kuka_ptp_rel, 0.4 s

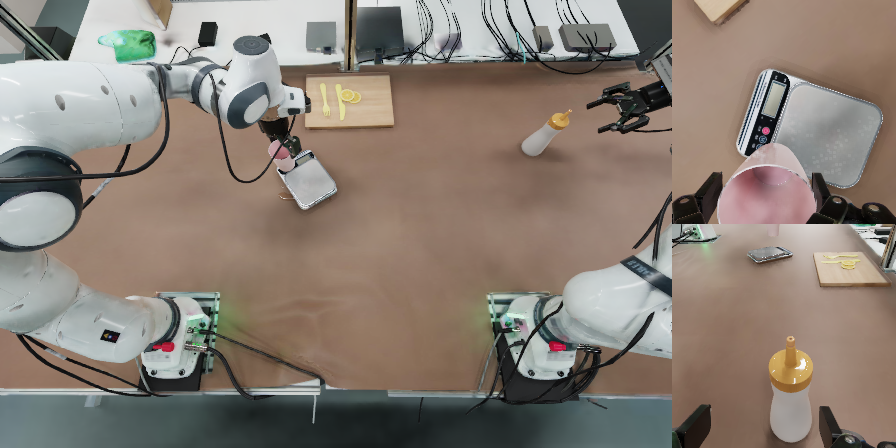R joints -22 45 -22 -74 50 74 -140, 575 -729 180, -5 80 -59, 100 4 -3, 85. L joints -16 17 -16 -115 4 130 2, 497 205 158, -1 -1 -100, -62 -78 1, 73. Camera -17 32 929, 33 2 -94, 0 -100 -2

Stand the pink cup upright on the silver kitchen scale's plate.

R: PTP_REL {A1 1.46, A2 0.37, A3 0.69, A4 -3.62, A5 0.17, A6 3.65, A7 -1.90}
L: PTP_REL {A1 -3.20, A2 1.73, A3 -1.02, A4 1.30, A5 0.92, A6 0.30, A7 -3.93}
L: GRIP(33.3)
